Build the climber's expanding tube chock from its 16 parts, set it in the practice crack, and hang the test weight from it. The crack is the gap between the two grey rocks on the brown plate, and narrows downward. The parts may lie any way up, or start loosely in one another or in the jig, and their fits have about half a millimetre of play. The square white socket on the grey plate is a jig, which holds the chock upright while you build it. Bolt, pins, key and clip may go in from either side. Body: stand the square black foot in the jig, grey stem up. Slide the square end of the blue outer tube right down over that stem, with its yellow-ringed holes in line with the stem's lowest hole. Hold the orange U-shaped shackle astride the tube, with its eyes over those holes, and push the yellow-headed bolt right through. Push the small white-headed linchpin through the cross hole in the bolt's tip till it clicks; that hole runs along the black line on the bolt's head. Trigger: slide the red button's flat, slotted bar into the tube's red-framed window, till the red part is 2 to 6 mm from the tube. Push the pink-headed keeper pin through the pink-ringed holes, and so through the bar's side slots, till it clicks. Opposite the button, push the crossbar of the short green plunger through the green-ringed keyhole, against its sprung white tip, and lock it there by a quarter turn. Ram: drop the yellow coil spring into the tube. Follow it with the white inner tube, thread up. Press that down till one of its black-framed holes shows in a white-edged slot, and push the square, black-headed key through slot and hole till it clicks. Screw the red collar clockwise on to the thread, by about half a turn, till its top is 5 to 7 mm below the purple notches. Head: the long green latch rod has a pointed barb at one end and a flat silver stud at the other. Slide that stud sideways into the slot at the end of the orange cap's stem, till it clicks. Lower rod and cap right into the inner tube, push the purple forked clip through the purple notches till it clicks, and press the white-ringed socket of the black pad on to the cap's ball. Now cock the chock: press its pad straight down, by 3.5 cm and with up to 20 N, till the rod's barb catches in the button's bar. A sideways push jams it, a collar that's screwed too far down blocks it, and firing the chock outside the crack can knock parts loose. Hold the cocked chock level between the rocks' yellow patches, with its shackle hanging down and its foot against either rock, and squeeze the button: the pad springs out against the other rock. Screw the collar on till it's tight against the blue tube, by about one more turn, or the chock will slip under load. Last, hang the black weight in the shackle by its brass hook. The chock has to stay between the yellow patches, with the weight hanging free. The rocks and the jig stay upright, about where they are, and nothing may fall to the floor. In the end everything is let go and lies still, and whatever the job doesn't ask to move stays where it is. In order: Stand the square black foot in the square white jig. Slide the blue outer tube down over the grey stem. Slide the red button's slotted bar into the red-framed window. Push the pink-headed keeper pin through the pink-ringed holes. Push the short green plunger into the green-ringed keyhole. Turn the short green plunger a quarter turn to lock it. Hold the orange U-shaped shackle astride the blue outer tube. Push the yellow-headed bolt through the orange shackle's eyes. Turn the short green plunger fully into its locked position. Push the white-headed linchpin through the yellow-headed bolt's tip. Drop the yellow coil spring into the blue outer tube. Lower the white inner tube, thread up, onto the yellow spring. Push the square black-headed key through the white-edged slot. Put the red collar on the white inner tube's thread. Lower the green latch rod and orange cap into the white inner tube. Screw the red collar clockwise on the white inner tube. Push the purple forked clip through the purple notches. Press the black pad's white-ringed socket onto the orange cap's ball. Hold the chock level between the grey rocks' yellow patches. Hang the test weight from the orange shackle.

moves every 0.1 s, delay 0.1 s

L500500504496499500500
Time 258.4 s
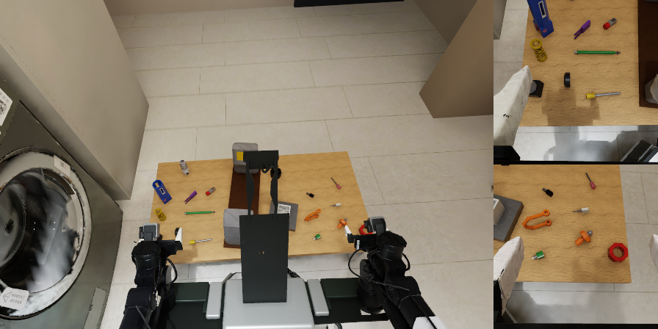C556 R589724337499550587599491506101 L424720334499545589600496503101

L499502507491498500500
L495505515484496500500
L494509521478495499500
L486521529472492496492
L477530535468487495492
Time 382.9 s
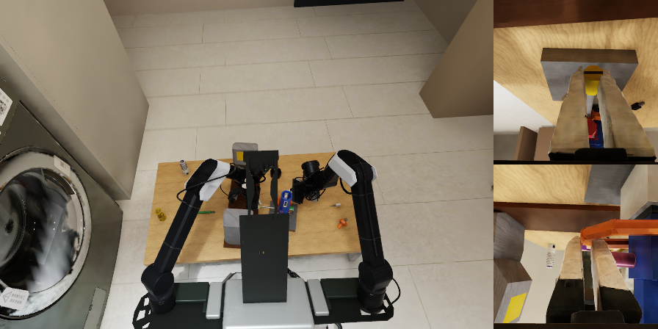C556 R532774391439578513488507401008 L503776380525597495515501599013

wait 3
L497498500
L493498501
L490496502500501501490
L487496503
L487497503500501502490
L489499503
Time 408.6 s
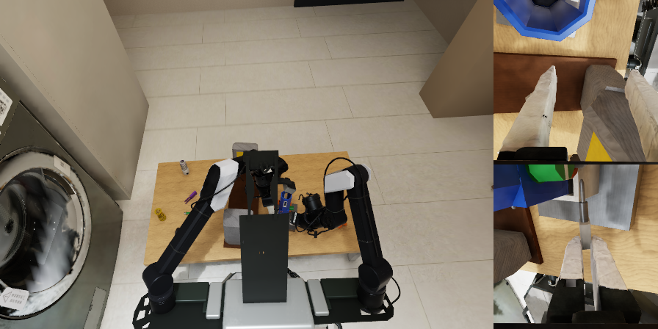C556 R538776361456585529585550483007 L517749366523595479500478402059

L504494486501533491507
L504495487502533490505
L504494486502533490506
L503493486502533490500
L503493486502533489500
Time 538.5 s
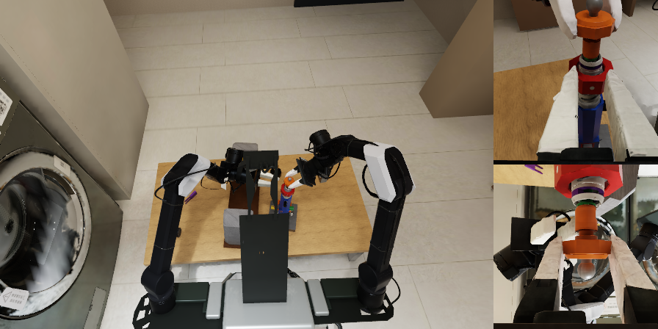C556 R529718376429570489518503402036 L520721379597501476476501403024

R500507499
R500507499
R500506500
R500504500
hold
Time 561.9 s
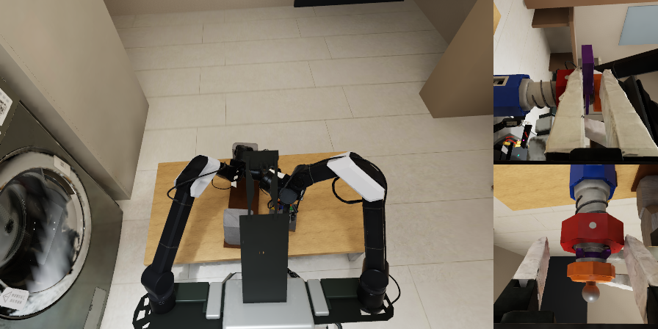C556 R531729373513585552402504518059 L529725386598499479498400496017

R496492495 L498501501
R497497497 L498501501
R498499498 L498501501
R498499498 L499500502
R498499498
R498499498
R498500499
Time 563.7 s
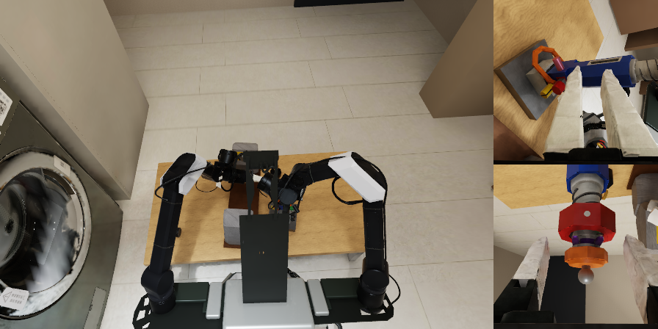C556 R530726372512585552402504517059 L508745394591541507540420454019

L444532496518502527507
L441532492515505529510
L441531488514507529507
L441531485511510529509
L440532481508511529507
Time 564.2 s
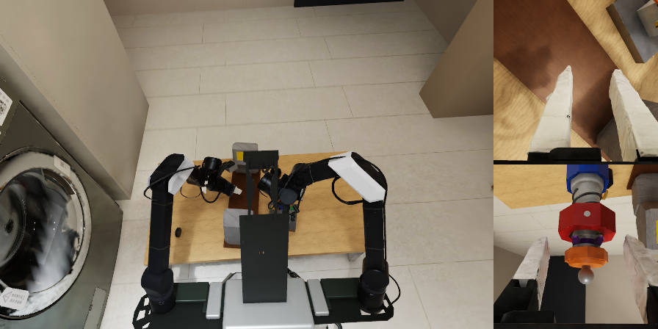C556 R530726372512585552402504517059 L480761392561576520563468429034

L440529477505513528510
L440527474503514527507
L440522472501515527509
L439520468499517527506
L441514465496518526506
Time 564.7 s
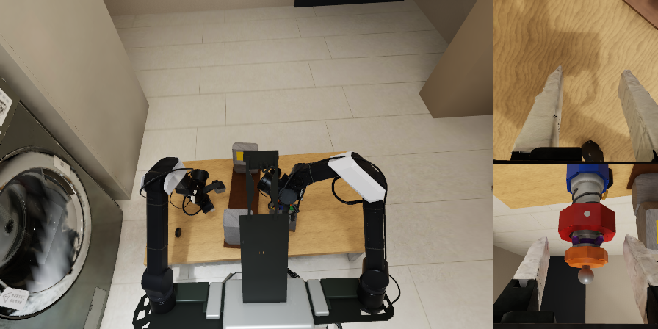C556 R530726372512585552402504517059 L450775380521596516547505412048

L441511463493518526500
L447505464491517523500
L453502465491515520500
L463501471491512516500
L470502475492510513500
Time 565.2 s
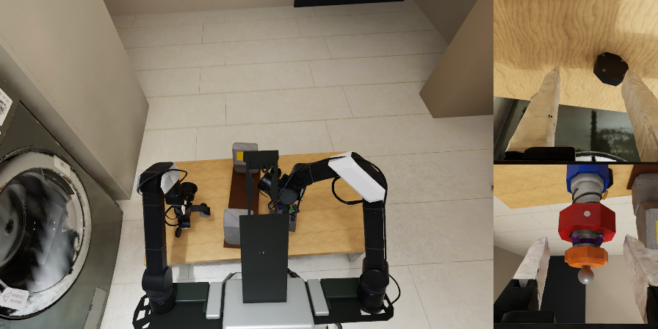C556 R530726372512585552402504517059 L423779363483598504513506401052

L482507486495506507500
L491512492498501502500
L497509497
L499504497
hold
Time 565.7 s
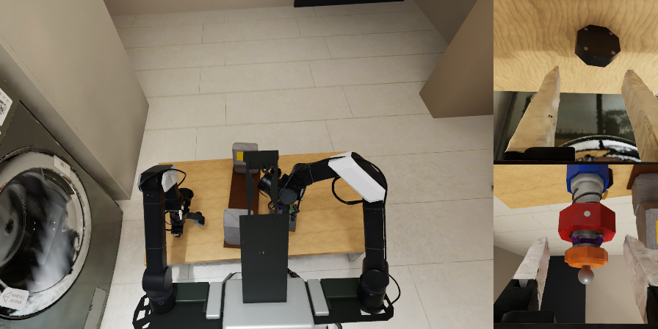C556 R530726372512585552402504517059 L417781358475597500506502400052

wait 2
L500505499499504500500
L500509498499509500500
L499514495499512500500
L499516494498513500500
L497518494498509501500
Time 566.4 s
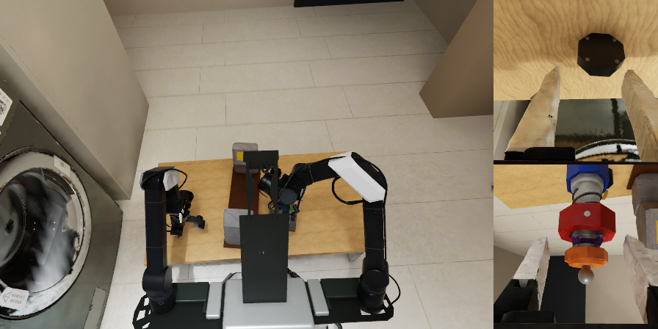C556 R530726372512585552402504517059 L417785359475597504492502400052

L496519496499505500500
L496516497
L496512497
L498507499
L499503499
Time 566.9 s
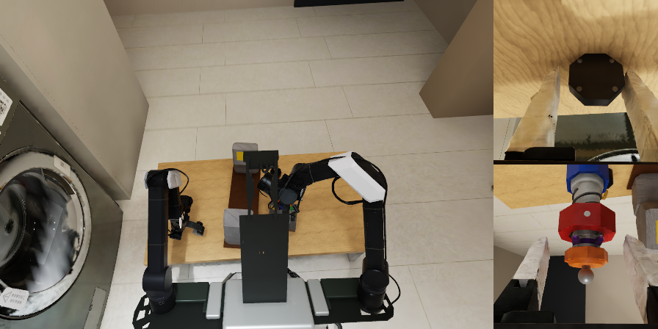C556 R530726372512585552402504517059 L415792358475597504485501401052

L500501500500500500460
L500501500500500500460
L500501500500500500461
L500500500500500500461
L500500500500500500461
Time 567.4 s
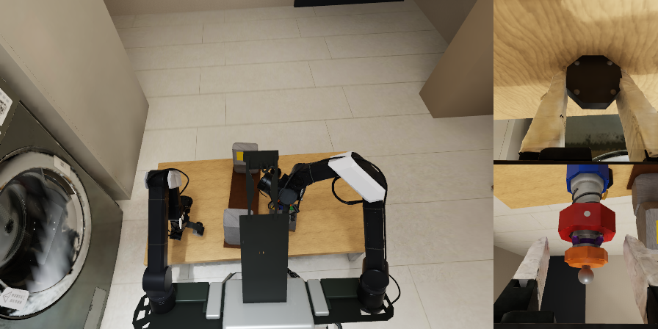C556 R530726372512585552402504517059 L415792358475597504485501401040

L500490500
L500480500
L500476502
L501478502
L501487500
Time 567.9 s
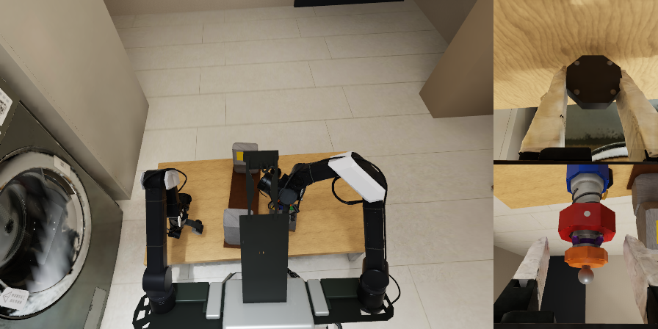C556 R530726372512585552402504517059 L415786358475597504485500401040

L501494500
hold
hold
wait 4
R500506494498499499500 L500493504
R500512488496498497500 L500485508
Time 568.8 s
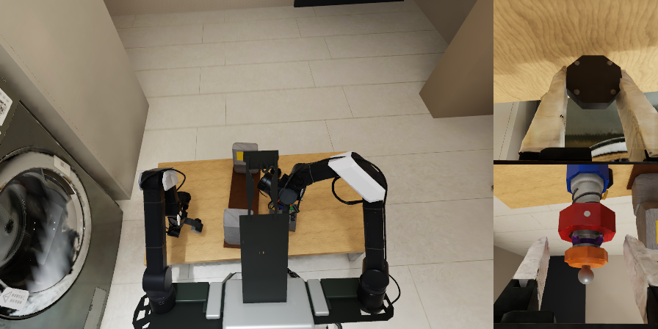C556 R530726372512585552402504517059 L415784357475597503485499401040

R502523477492497495500 L501470519
R505533467488495492500 L503458524
R521528463484490504500 L503444525503500500490
R534520463481488517500 L503434522503500500490
R543504467487489525500 L502429516504500500490
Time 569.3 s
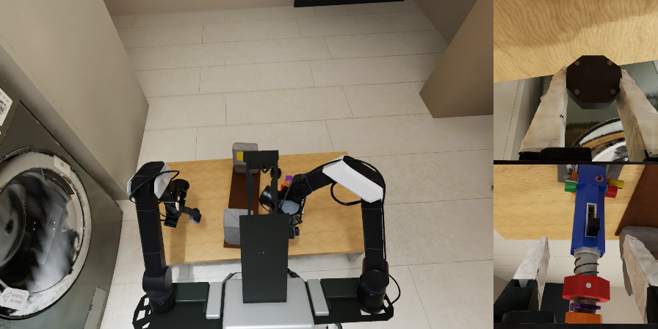C556 R532738358504594533400503503059 L415766362474597500486496401040

R538501465493487527500 L501428509504500500490
R532500460501484527506 L500429499504500500490
R528497460506484526506 L500429493504500499490
R515490480510492524506 L514445505510499495490
R504485503512501523500 L528460521516497490490
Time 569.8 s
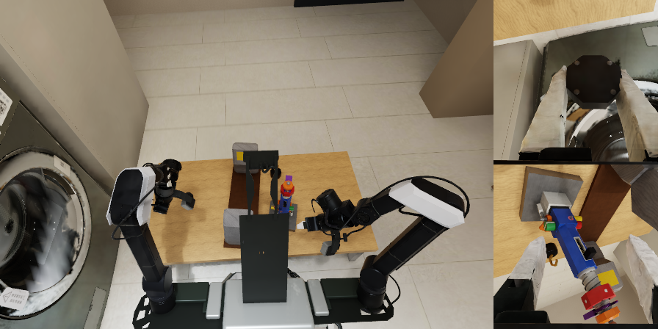C556 R545736341451585522414457475065 L416733361475597503487500401040

R495479527511508520500 L542487535517497486490
R495479540509513515500 L550505543517496484490
R495480540509512512500 L557513542515497482490
R497483533507509509500 L560513537513497481490
R499488523505506506500 L563508531512497479490
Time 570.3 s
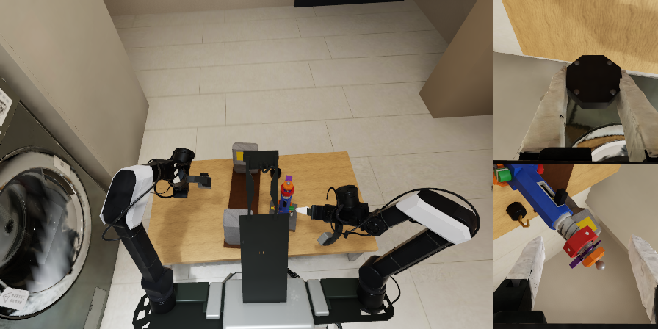C556 R541725354432560542428436474067 L437729380498595531501531405040

R500492517504505504500 L566506527511497479490
R501497508502503502500 L568502520509497478490
R501500503 L571500515508498477490
R501502501 L571495509507498476490
R501502501 L572493504505498475490
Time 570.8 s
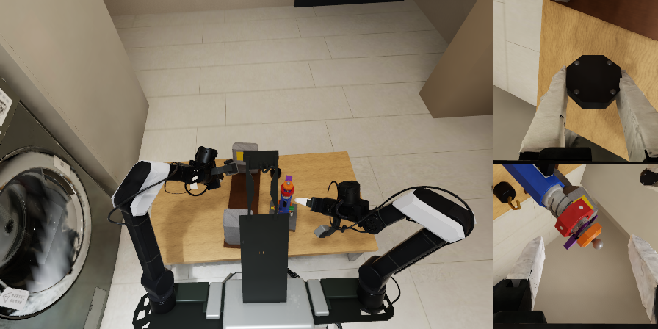C556 R541721359431554548430433475067 L469729392530582549525543413040

R501502500 L571488498503499475490
L571486493502500474490
L569482487501501473490
L567480482500501474490
L563477476498501474490
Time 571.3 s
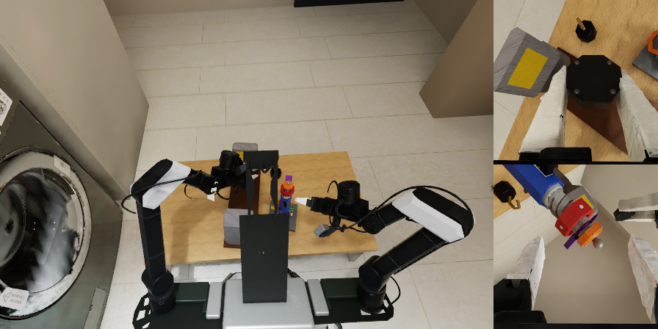C556 R541721360431554549430433475067 L503721392561557555547530417040

L560475473497502474490
L549477473497503478490
L542479473497504481490
L531487477497503485490
L524494480497503488490
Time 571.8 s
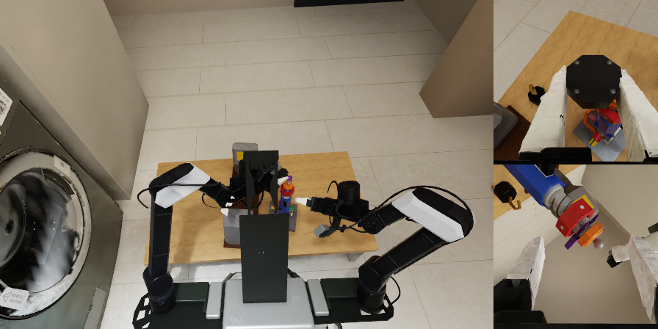C556 R541722360431554549430433475067 L528710381580531551552506415040

L513507487498502494490
L505513492
L501509497
L501503499
hold
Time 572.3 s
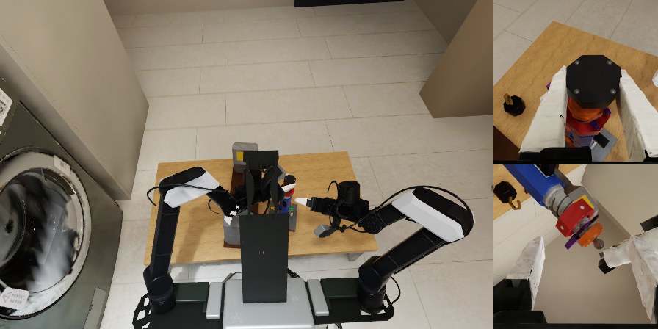C556 R541722360431554549430433475067 L533713376583527548550500413040

L500498501
L500498501
L500498501
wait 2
L500502501
L500506502
L500510502501500501490
L500513501
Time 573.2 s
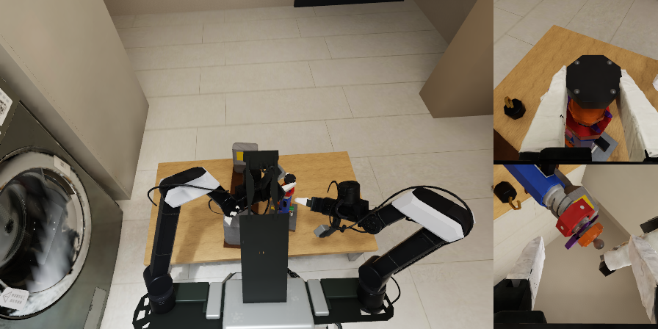C556 R541722360431554549430433475067 L533713376584525549550500414040

L500512500
L499511500
L499511500
L499512500
L499514500
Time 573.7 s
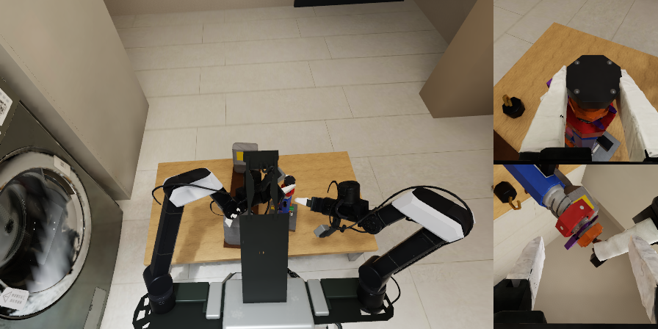C556 R541722360431554549430433475067 L533716377584524549551501414040

L499516499
L499519499
L499523498499500503490
L499525497499500504490
L499521497499500503490
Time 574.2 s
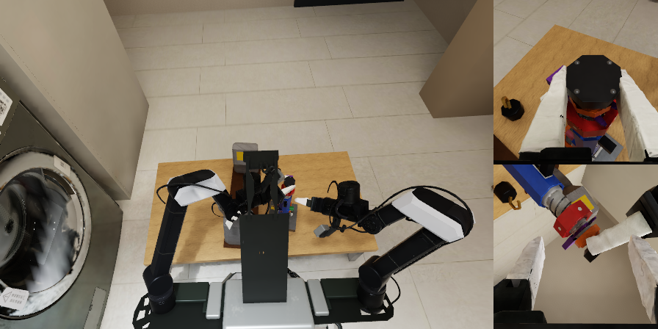C556 R541722360431554549430433475067 L533719377584521550551501414040

L498520497498501504490
L498519496497501505490
L498518496497501505490
L498518496497501505490
L498517496497501505490
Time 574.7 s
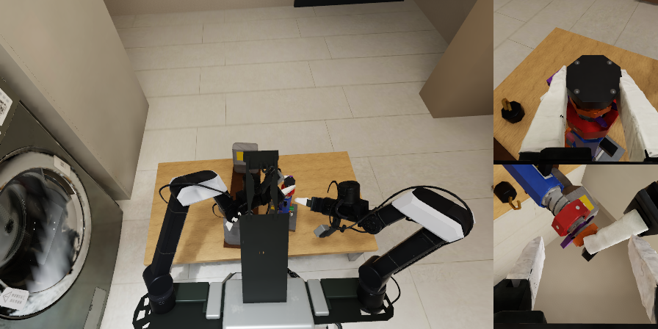C556 R541722360431554549430433475067 L533720378584519550551501414040

L498518496497501505490
L499514497498500504490
L499510498499500503490
L500505498
L500503498
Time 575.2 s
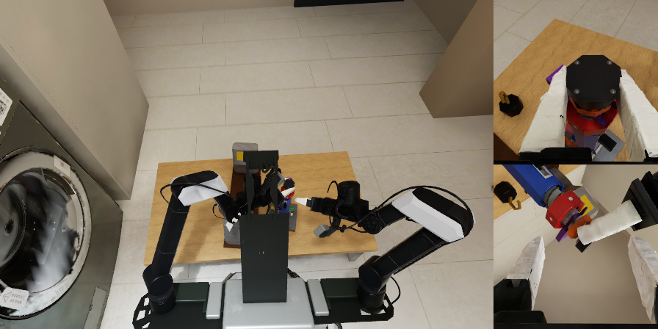C556 R541722360431554549430433475067 L533723377584523550551501414040

L500503499
L500502499
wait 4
L500503500
L500505499
L500506500
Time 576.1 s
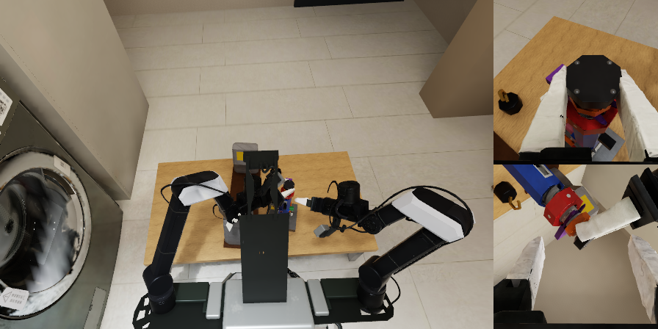C556 R541722360431554549430433475067 L533724377583524550551502414040

L500506500
L499506501
L499507500
L499508500
L499510500
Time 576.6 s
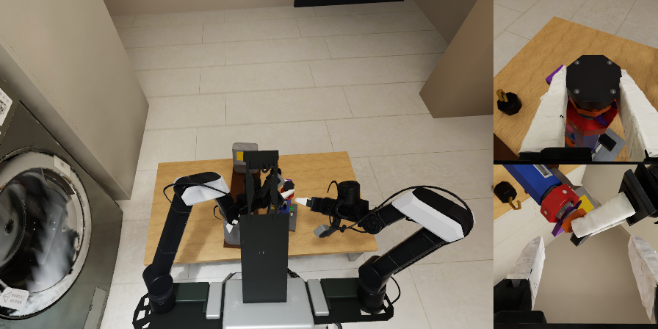C556 R541722360431554549430433475067 L533726377584523550551502414040

L499510500
L499510499
L499510499
L499509499
L499510498
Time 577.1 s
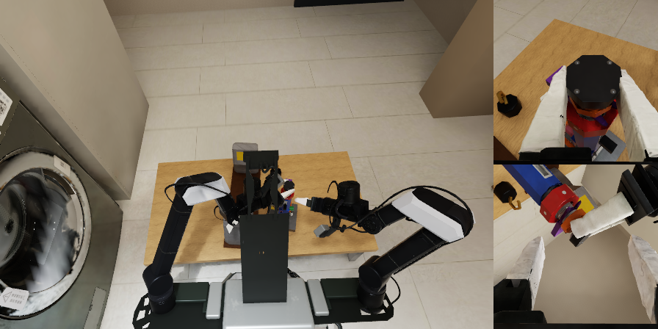C556 R541722360431554549430433475067 L533726377584522550551502414040

L499510498
L499510498
L498510498
L499509498
L499510498
L499510498
L499510498
L499510498
L499512498
L499514498
L498516498498501502490
L498518498498501503490
L498518498498500504490
L498518497497500504490
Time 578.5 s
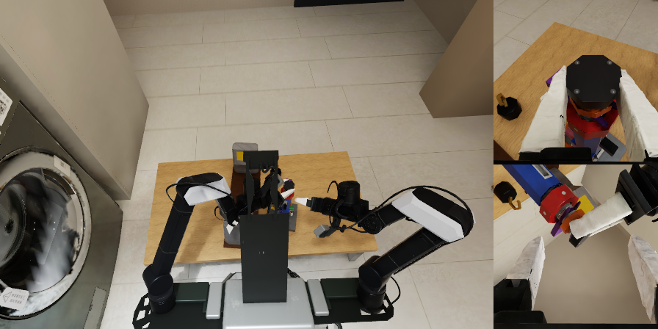C556 R541722360431554549430433475067 L533726377584519550551502414040

L498518497497500504490
L498518497497500505490
L497518497497501505490
L497518496497501505490
L498517496497501504490
L498517496497500504490
L497517496497500505490
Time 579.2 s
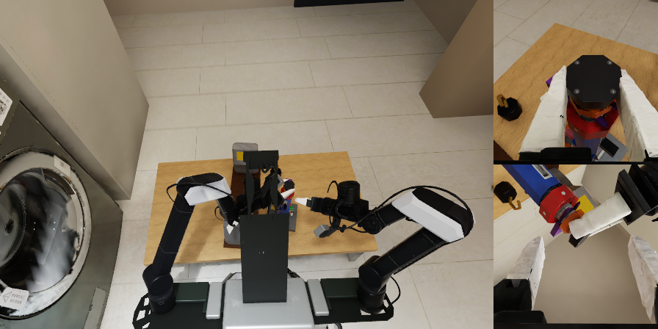C556 R541722360431554549430433475067 L533726378584519550551502414040

L498518496497501505490
L498517496497501504490
L498517496497501504490
L498517496497501505490
L497517496496501505490
L497517496496500506490
L496517496495500506490
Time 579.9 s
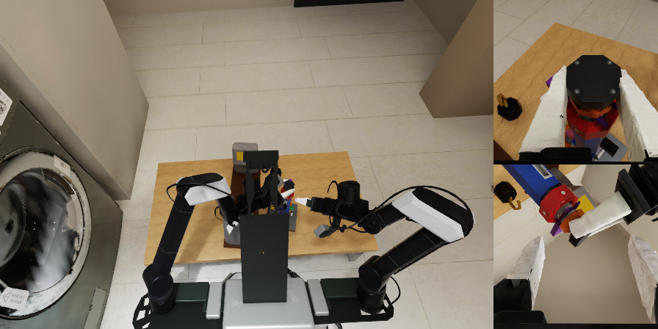C556 R541722360431554549430433475067 L533726378584520550551502414040

L496517495495501506490
L497511496497501504490
L497511496497500504490
L497511496496500504490
L496511496496500504490
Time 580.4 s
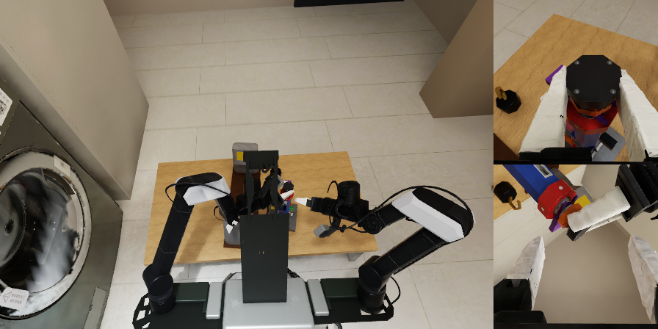C556 R541722360431554549430433475067 L533728377583524550551501414040

L497511496497501504490
L497510497497500504490
L498510497498500503490
L498511497498500503490
L498511497498500503490
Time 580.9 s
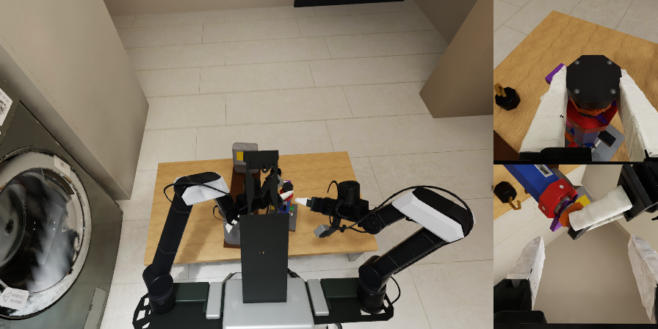C556 R541722360431554549430433475067 L532728377583525549551501414040

L498510497498500503490
L498510497498500503490
L498511497498500503490
L498511497498500503490
L498510497498500503490
L498511497498500503490
L498511497498500503490
L498510497498500503490
L498507498498500502490
L499504498
L499501498499500502490
L499498499500500501490
L500495500
L500493500500500499490
L500494501
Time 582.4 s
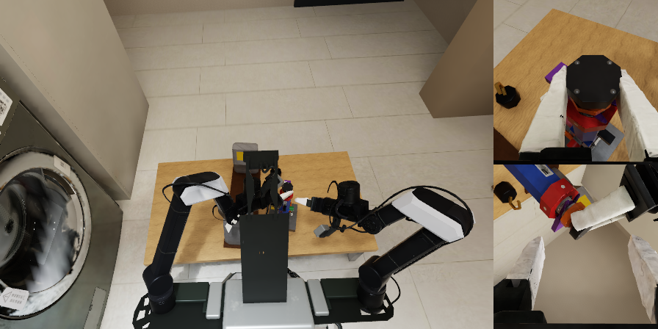C556 R541722360431554549430433475067 L532727376583526549551501414040

L500497501
L500497500
L500497501
L500497501
L500497501
L500497501
L500497501
L500497501
L500497501
L501497501
L501497501
L501497501
L500496500
L500494500
L501494500
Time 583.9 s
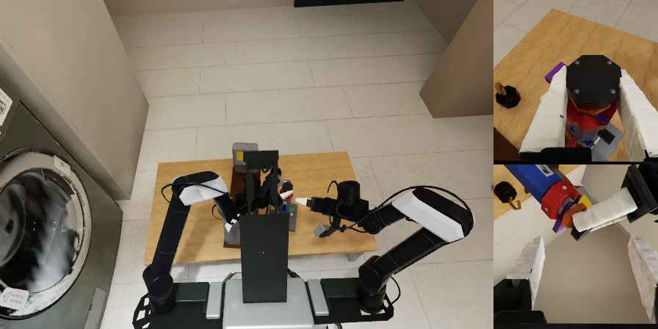C556 R541722360431554549430433475067 L532727376583527549551500414040

L501495501
L501495501
L501495501
L501495501
L501495501
L501495502
L500496502
L500497501
L500497501
L500497501
L500498501
hold
R505502504498504500500 L500499500500500500514
R510504508496508499500 L500500500500500500510
R520507515495515498500 L500500500500500500508
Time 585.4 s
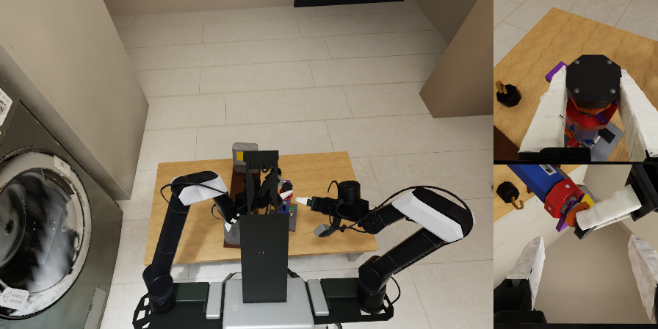C556 R542722360433555550429433479067 L531727376583528549551500414045

R527508519493520498500
R535509524492527498500 L493498497
R541509525492531498500 L487496493
R528509521489527507500 L483494491
R514510518487523516500 L483494491
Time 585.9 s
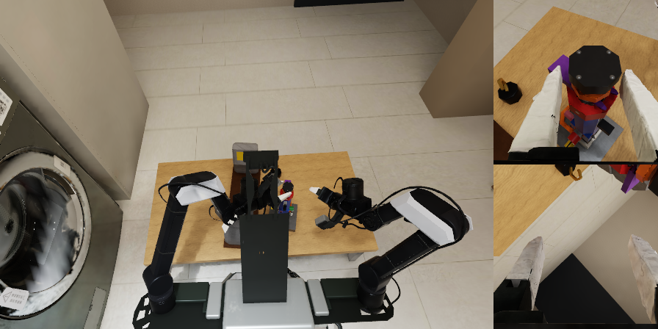C556 R557727370458564564429433521067 L529726375583527549551500414049

R498512514485517521500 L490497494
R488513511484513524500 L496499498
R483511509484510526494
R482511508483508526494
R483511506482507525494
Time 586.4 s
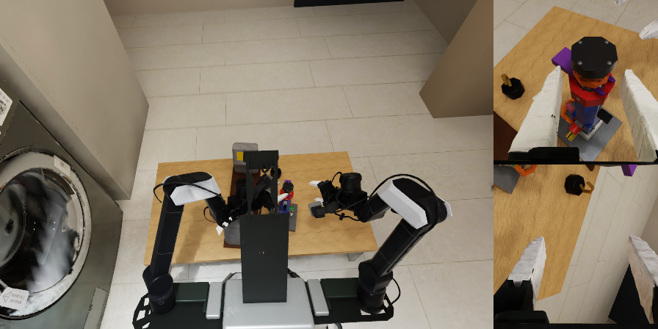C556 R553733375446563556471424558064 L525724373583527549551500414049

R485510506481507525500
R487510505479507524500
R488510504478507523500
R489509503478506522495
R491509503477505522495
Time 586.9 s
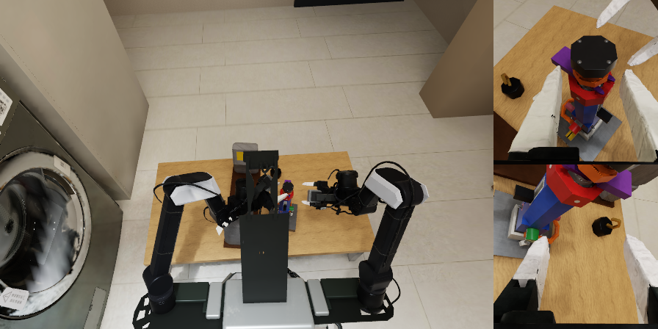C556 R545737375425553540510449585059 L525724373583527549551500414049

R493510503476505521500
R494512503476504520500
R492524502482499517500
R491536503487496515500
R492541499492495511500
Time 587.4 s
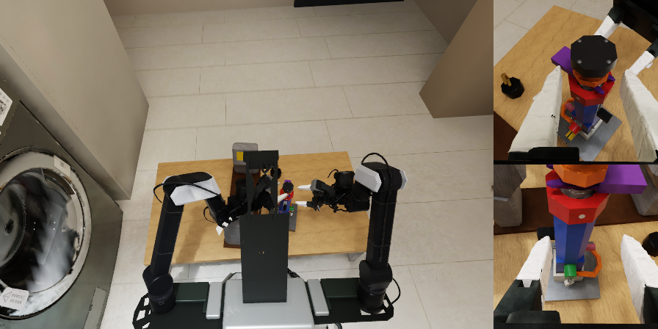C556 R540744375410535525524492597055 L525725373583527549551500414049

R494538497498495507500
R496527497499497504500
R497519498500498502500
R498508500
R499502501
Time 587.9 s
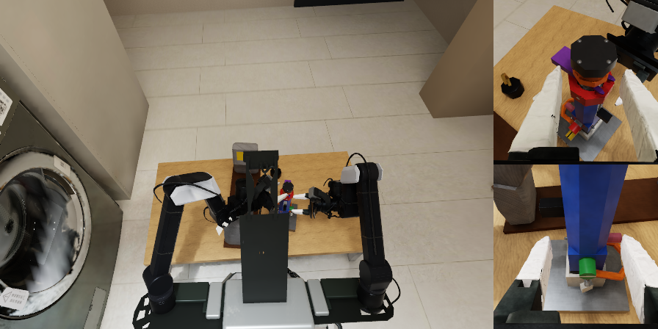C556 R537758374405528517518500598055 L525725373583527549551500414049

hold
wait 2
R493500503501500502500 L493498498498499500500
R486502505500501503500 L485497495497499501500
R481504503 L479500503490494502500
R478505502 L476505511482489503500
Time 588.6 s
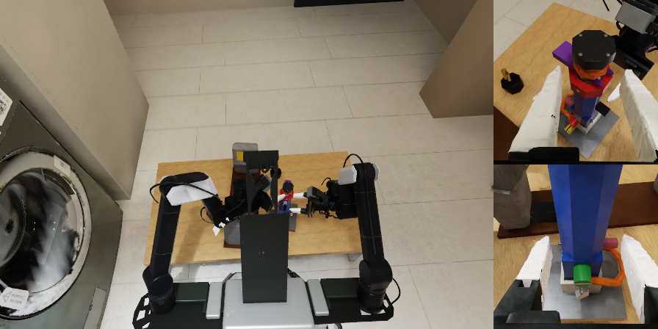C556 R535758375405525519520499598055 L522724372582530549552496415049

R482503502 L467506516477483504514
R487502502 L460504519475479505514
R493501501 L453500517476477505523
R496500500 L449497515477475505517
R498500500500500500460 L448495509481475505524
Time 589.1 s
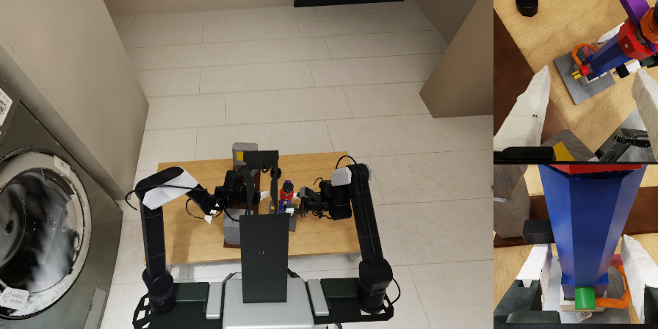C556 R529760376405525519519499598055 L503729376561560552578468446073

R498500500500500500460 L449492506484477505516
R498493500500500500460 L457493501487481504516
R499487500500500500460 L463492502490483503510
R499482499500500501460 L474494500494488502505
R499477500 L481495501496492502500
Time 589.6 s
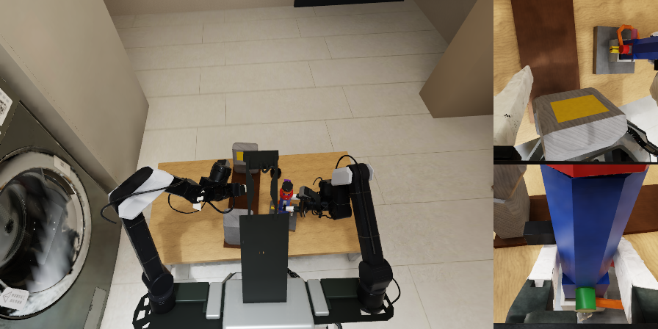C556 R529759376405526519520500598042 L481727376538577552592464486100

R499471500 L491497501498496501500
R498468500 L497497503
R498464500 L499499502
R498463500 L500499502
R498468500503499502490 L500499502
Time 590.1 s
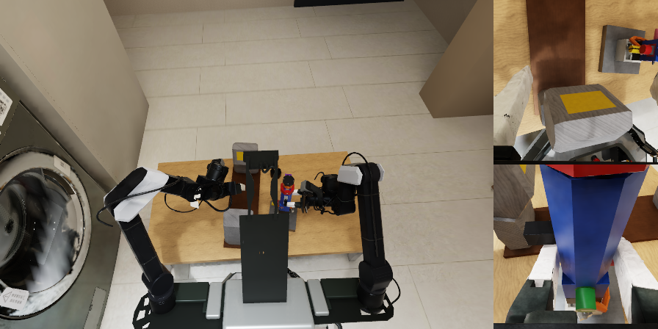C556 R529748376406527519520502598042 L478726376534579551593465491100

R498474501503499501490
R498484500
R498489500502499502490
R498492501503499502490
R498492501503499502490
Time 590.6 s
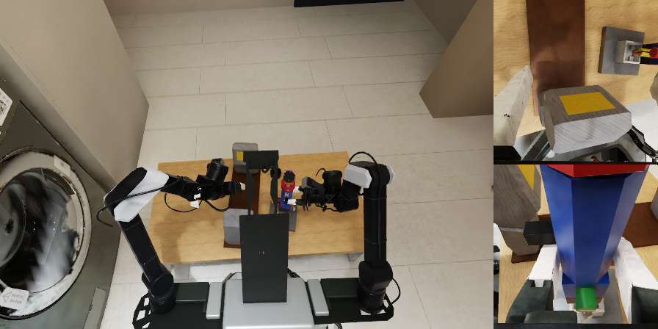C556 R529742376406527519520502598042 L478726377534579551593465492100

R498492501503499502490
R498492501503499502490
R499494501
R499496501
R500497500
